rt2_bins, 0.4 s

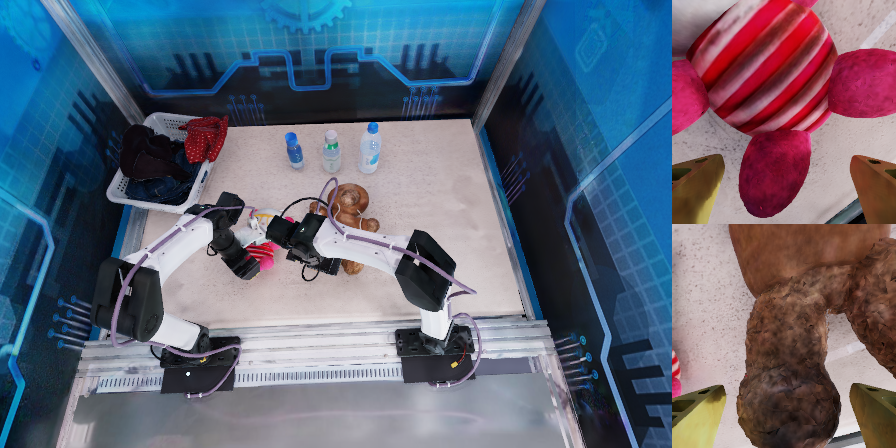R 209 -4 95, 22 -3 -97, -35 -94 -5, 81. L 225 201 60, -5 -13 -99, -75 -65 12, 82. Camera -144 -49 978, 46 -1 -89, -5 -100 -1

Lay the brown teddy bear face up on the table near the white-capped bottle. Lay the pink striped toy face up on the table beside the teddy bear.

0 118 120 170 126 120 146 31 126 141 173 120 113 138 30
